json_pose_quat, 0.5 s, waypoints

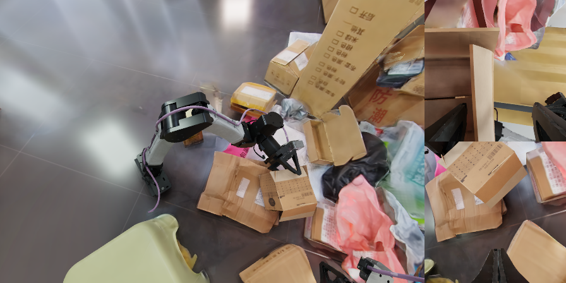R 251 -213 292, 36 49 -79, 39 -85 -35, 0. L 400 -8 175, 6 -99 -12, 9 -12 99, 54. Camera 76 -18 810, 23 36 -90, 84 -54 0
{"right": {"position": [0.251, -0.213, 0.292], "rotation": [0.226, -0.934, -0.154, -0.229], "gripper": 0.000}, "left": {"position": [0.400, -0.008, 0.175], "rotation": [0.662, 0.747, 0.053, -0.005], "gripper": 0.054}}

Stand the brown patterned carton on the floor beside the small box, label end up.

{"right": {"rotation": [0.226, -0.934, -0.154, -0.230]}, "left": {"position": [0.405, -0.009, 0.172], "rotation": [0.661, 0.748, 0.064, -0.003]}}
